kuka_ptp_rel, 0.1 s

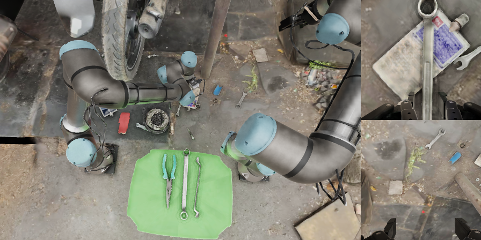R joints 61 -103 89 -95 -71 -41, 510 -452 458, 43 13 -90, -27 96 1, 88. L joints 32 -60 98 -128 -85 -97, 458 -30 20, 7 5 -100, -62 78 0, 40. Camera -150 -22 1049, 36 1 -93, 4 -100 1

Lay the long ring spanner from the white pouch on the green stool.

L: PTP_REL {A1 0.04, A2 -0.05, A3 0.15, A4 -0.28, A5 -0.08, A6 0.04}
L: GRIP(0.1)
